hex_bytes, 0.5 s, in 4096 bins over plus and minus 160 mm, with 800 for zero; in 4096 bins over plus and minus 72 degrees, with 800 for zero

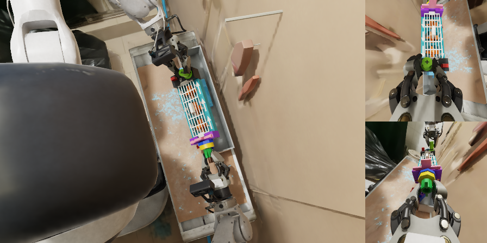R 86 888 59, -29 1 96, 85 -46 27, 28. L 2 832 320, 50 50 -70, -84 49 -25, 23. Camera 1056, 0 98 19, 100 0 0

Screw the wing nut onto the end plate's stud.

80281080F80E810D7DFFF800800800800800800FFF
